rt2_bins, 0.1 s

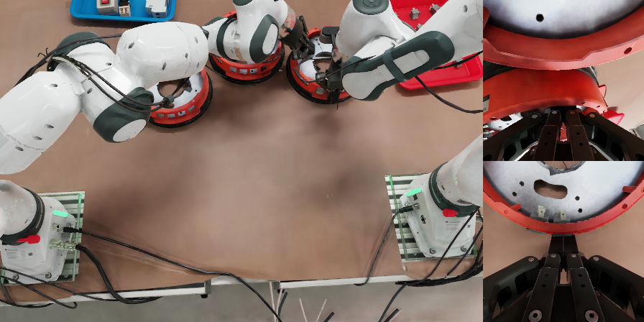R 302 -282 69, 0 0 -100, -8 -100 0, 0. L 470 -240 50, 13 -55 -83, 96 -13 24, 0. Camera -249 8 1085, 34 -2 -94, -7 -100 0

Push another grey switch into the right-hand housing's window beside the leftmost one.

0 128 128 128 128 128 128 255 128 128 128 128 128 128 255
